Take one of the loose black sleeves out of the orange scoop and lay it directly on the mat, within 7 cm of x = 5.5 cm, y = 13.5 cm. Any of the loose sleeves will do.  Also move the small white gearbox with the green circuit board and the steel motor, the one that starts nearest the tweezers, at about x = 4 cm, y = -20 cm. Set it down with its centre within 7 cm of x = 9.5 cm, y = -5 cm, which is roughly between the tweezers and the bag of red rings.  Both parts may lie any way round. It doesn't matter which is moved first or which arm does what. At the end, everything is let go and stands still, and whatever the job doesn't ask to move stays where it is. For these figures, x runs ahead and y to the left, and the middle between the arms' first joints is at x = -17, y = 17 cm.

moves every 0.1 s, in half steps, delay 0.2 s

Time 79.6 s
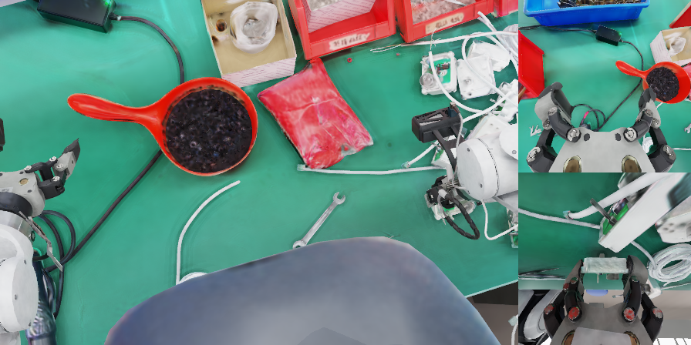C580 R577755286500600498596500528070e633664238 L424708299493560580600499509120e416692173

R500458500
R502446501
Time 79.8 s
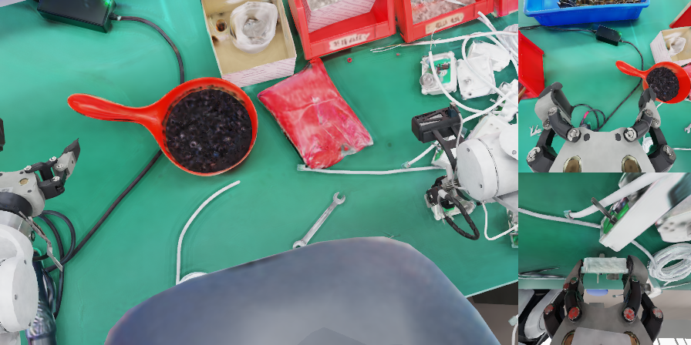C580 R576753286500600498596500527070e634663238 L424708299493560580600499509120e416692173

R502464501
R500488500
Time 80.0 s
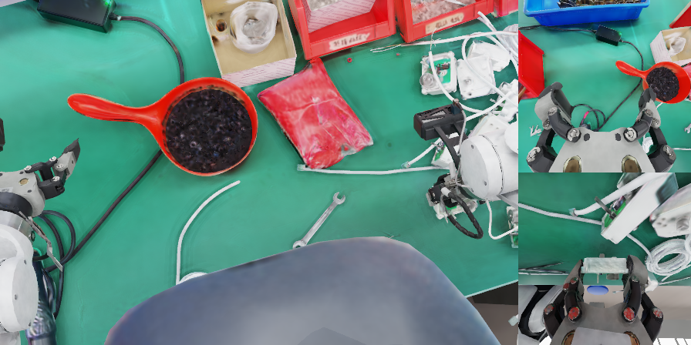C580 R576748286500600498596501527070e635660239 L424708299493560580600499509120e416692173

R499500496
Re501492504
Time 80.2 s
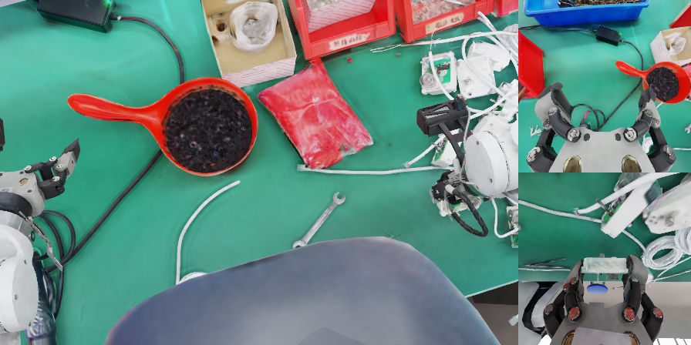C580 R577747286500600498596500528070e635658239 L424708299493560580600499509120e416692173

hold
R501496502
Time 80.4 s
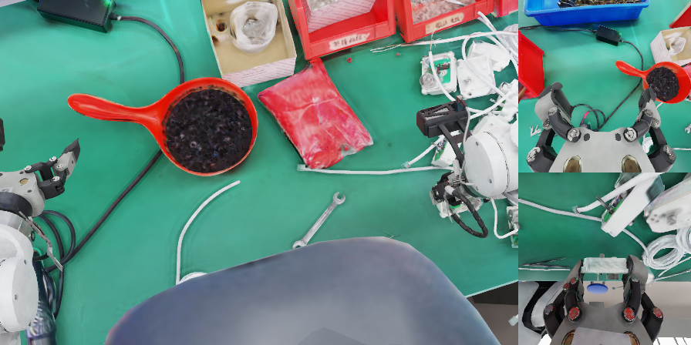C580 R577747286500600497596500528070e635658240 L424708299493560580600499509120e416692173

hold
hold
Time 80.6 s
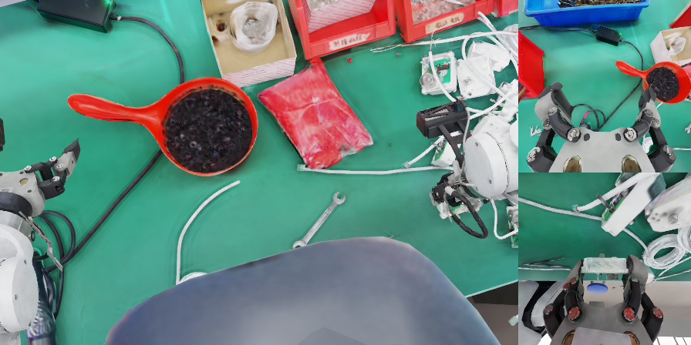C580 R577747286500600498596500528070e635657240 L424708299493560580600499509120e416692173

hold
hold
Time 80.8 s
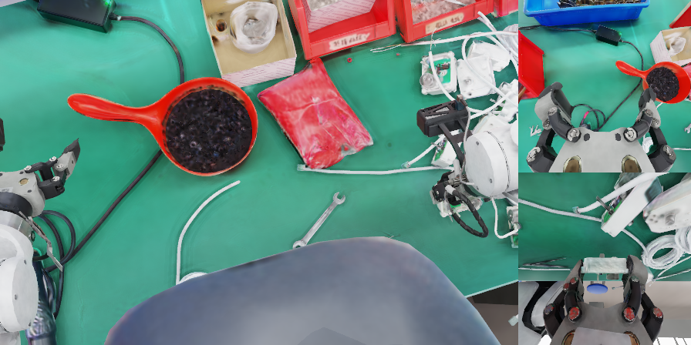C580 R577747286500600498596500528070e636657240 L424708299493560580600499509120e416692173

hold
hold
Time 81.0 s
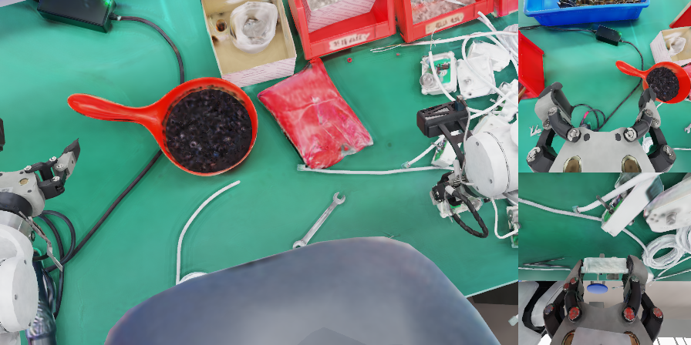C580 R577747286500600498596500528070e636657240 L424708299493560580600499509120e416692173

R477498500
R454494500
R427492501
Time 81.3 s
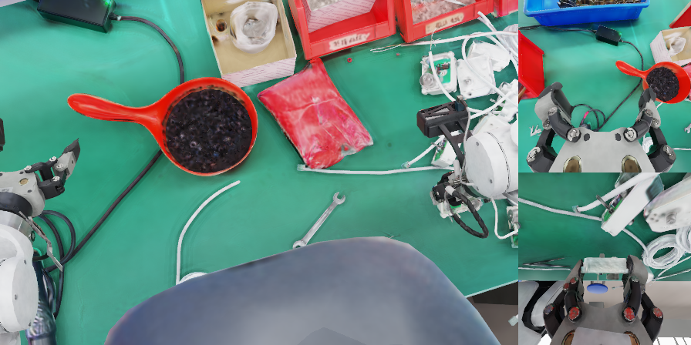C580 R576747286502600498596499527070e635659240 L424708299493560580600499509120e416692173

R420494505
R435496503
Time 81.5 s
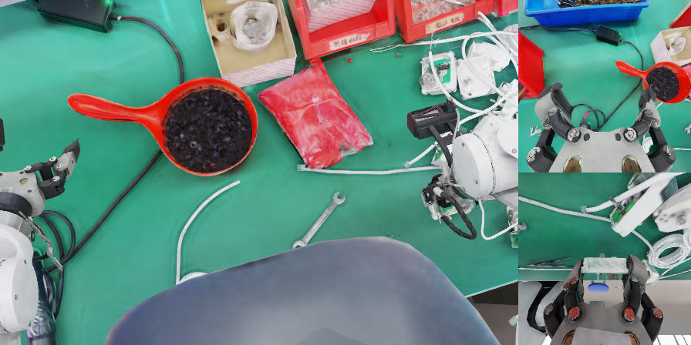C580 R570746285502600497596499527070e632665241 L424708299493560580600499509120e416692173

R439498504e474526532
R439502504e469524539
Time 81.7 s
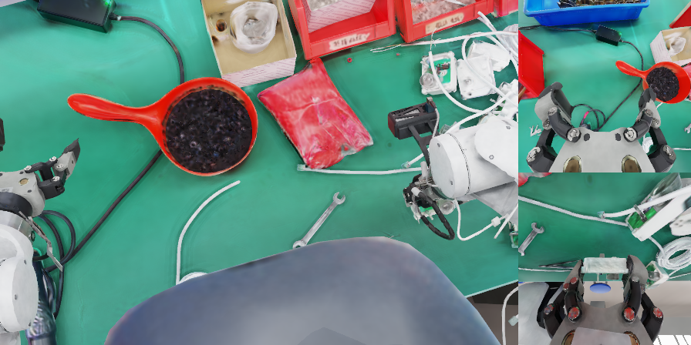C580 R563746285501600498596500528070e629669243 L424708299493560580600499509120e416692173

R457500505
R463506506
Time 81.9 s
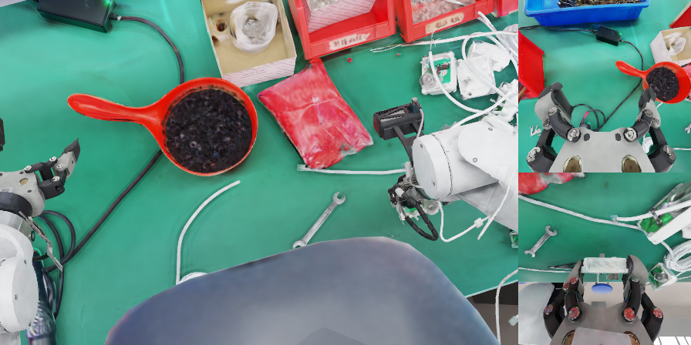C580 R557746285501600498596500527070e626672246 L424708299493560580600499509120e416692173

R464512504
R466510501e483508524
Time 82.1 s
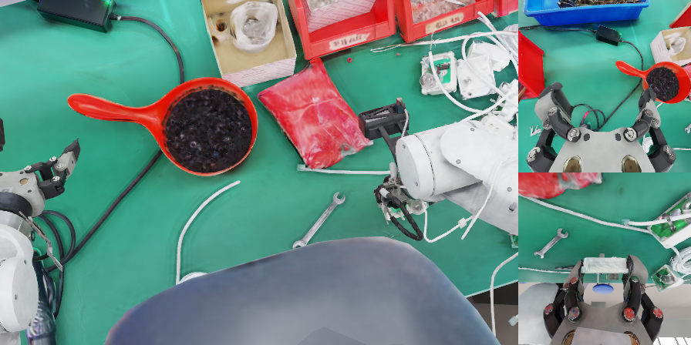C580 R554747286501600498596500528070e624675248 L424708299493560580600499509120e416692173

R479514502e490498522
R488518505
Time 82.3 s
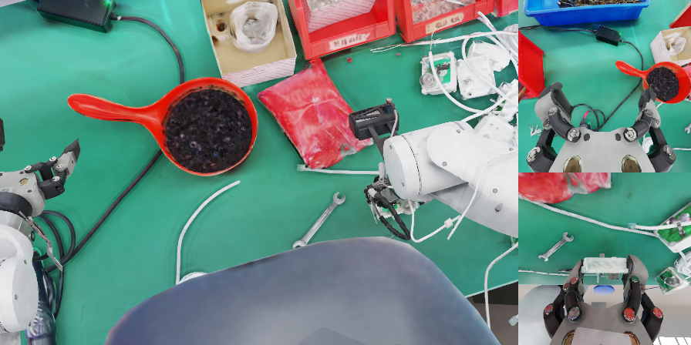C580 R550748285500600497596501528070e622676250 L424708299493560580600499509120e416692173

R487520501
R489514501
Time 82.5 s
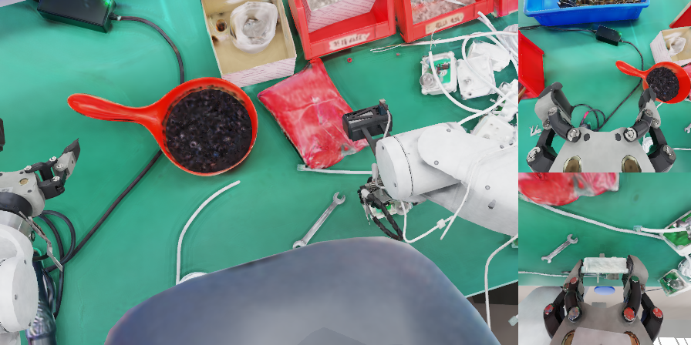C580 R549750285500600498596500528070e621676252 L424708299493560580600499509120e416692173

R495512505
R498514506e499494510
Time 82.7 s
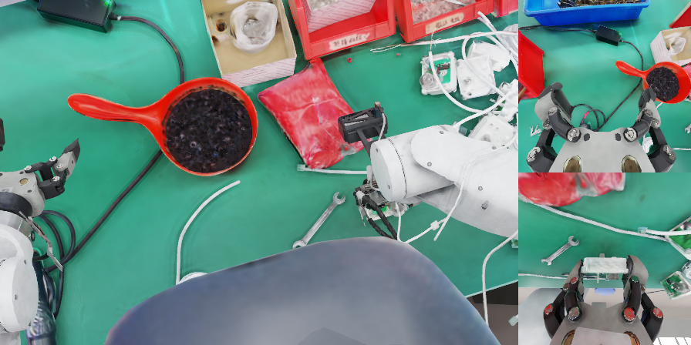C580 R548751285500600497596500528070e620677252 L424708299493560580600499509120e416692173

R499516504e499492510
R503514503
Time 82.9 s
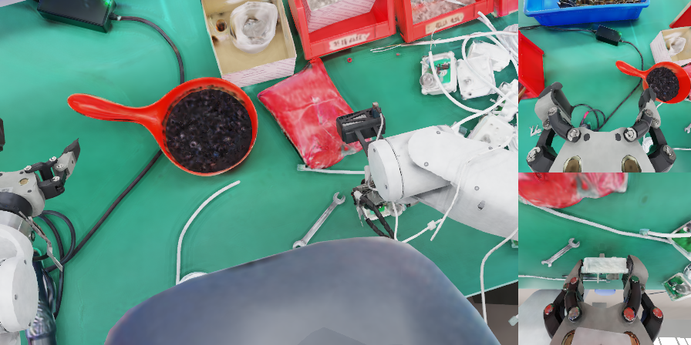C580 R547753285500600498596501528070e619677253 L424708299493560580600499509120e416692173

R501512502
R499508502
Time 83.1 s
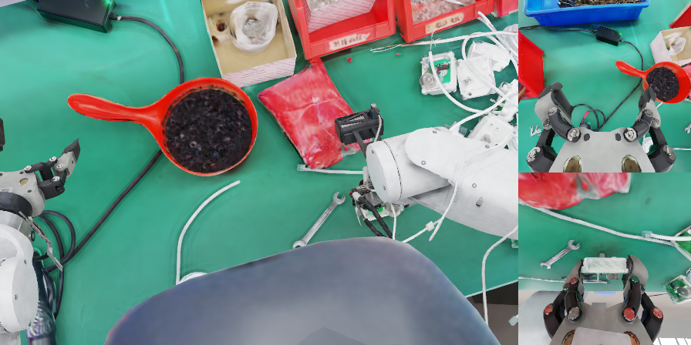C580 R548754286500600498596500528070e619677253 L424708299493560580600499509120e416692173

R499504498
hold
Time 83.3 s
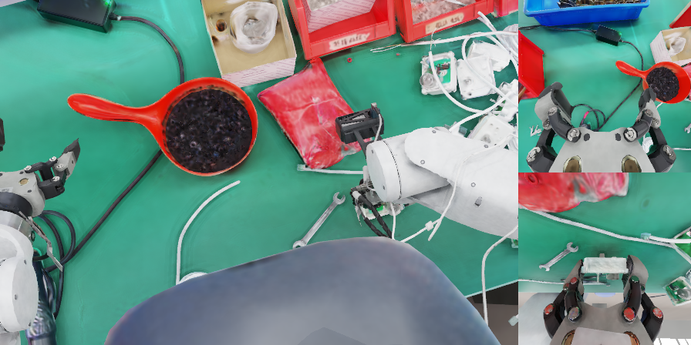C580 R547755286500600498596500528070e619677253 L424708299493560580600499509120e416692173

hold
R498502499500498500514 L519504505495508503489
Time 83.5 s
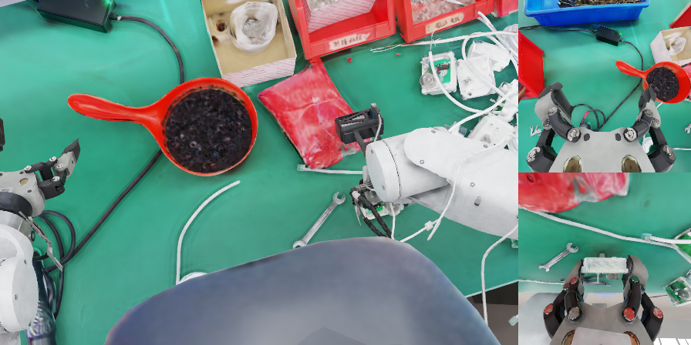C580 R547755286501600498596500528070e619677253 L424708299493560580600499509120e416692173

R498502499500498500514 L540508511488514507489
R500502500500498500512 L558510516485520510475
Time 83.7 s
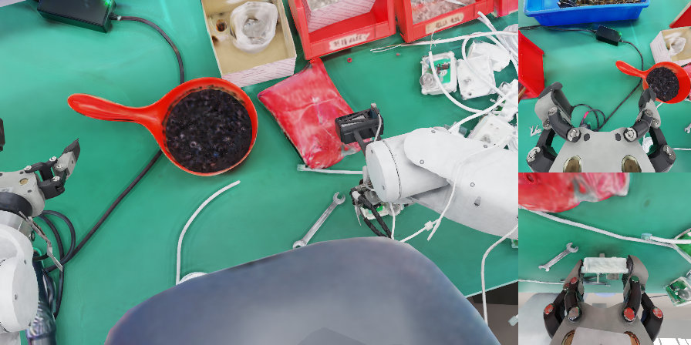C580 R547755286500600498596500528071e619677253 L425708299495562579600499507117e416692174

L569508521483526510481
L552506516488520507488
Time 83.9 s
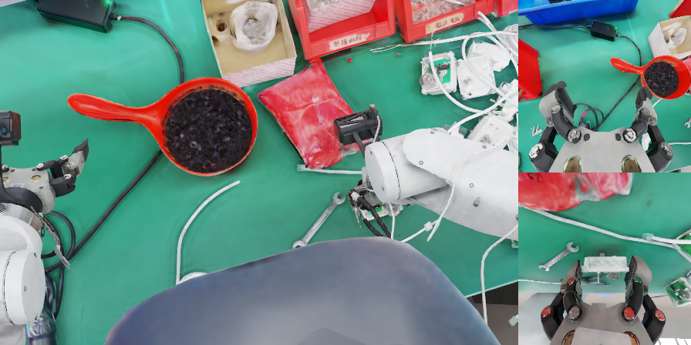C580 R547755286500600498596500528083e619677253 L431710300497566575600503501104e415692179

L551504518489518509480
Re504490509 L562514517482522512482
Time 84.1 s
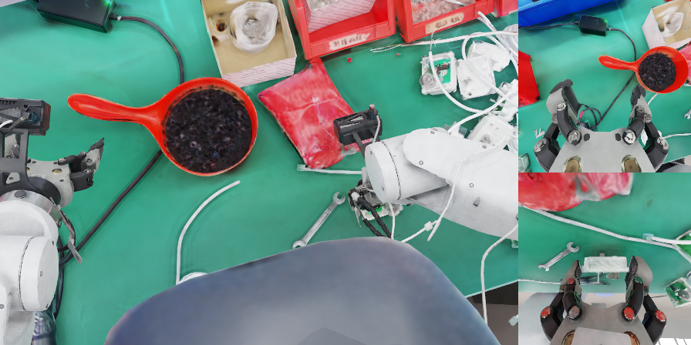C580 R547755286500600498596500529083e619677253 L437710302502570572600506492093e414692184

Re504488509 L553508517488520507489
R503484503 L551508518488520507482e490486559
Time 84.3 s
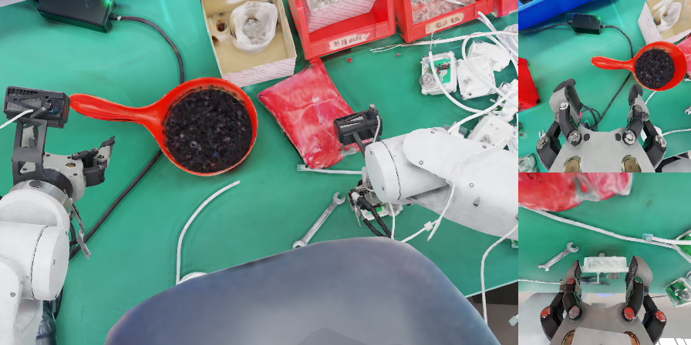C580 R547755285500600498596501529083e619677254 L443713303504575566598509485077e414692190

R499472502 L562518517483522510483e490482574
R498474501 L548510515487518509489
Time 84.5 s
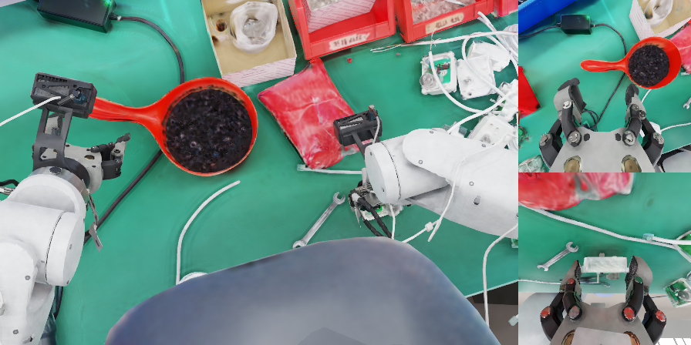C580 R548755285501600498596500529083e619676254 L448714304507577563597510478070e414691196

R497462503 L550512516487520509489
R500446500 L558522516482524512491
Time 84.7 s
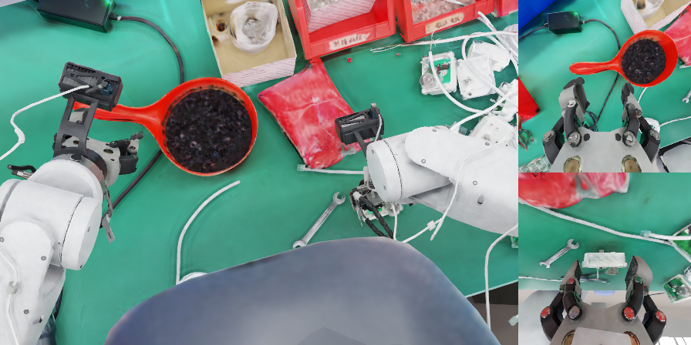C580 R547752286501600498596500529083e620675255 L453715306508581558595512470059e414690202

R499456504 L548514513488518507494e498476560
R508458510e514462516 L546516515488518507489e493468562
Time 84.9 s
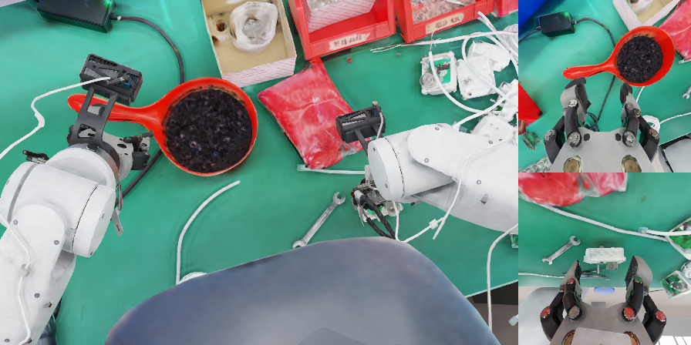C580 R548747285501600497596500529083e621673256 L459718307509585552591514462052e415689208

R515450512e519452515 L549524518482524514490
R514460518 L544518514485518508494
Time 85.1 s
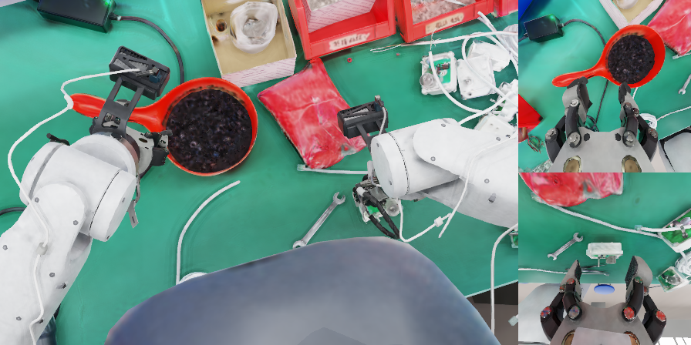C580 R548744285500600497596501529083e622670257 L463719308510587548589513456047e416686215

R519468520 L544518514487518509490
R531468523 L551530512482524512491e518460569
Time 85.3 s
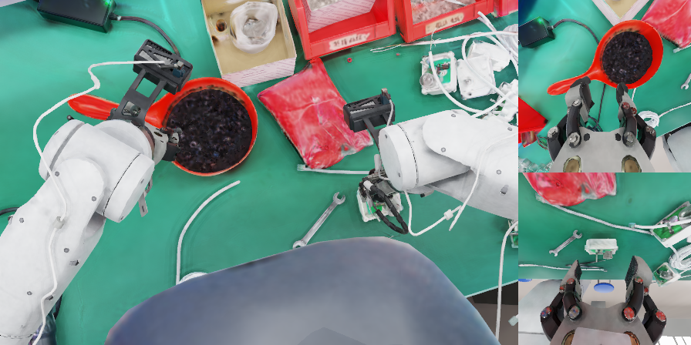C580 R550739288501600499596500529083e623667258 L469721310511590542585514449041e417685220

R525474523 L545520510486518506494e502456559
R524478519e514464502 L525524515489518511490
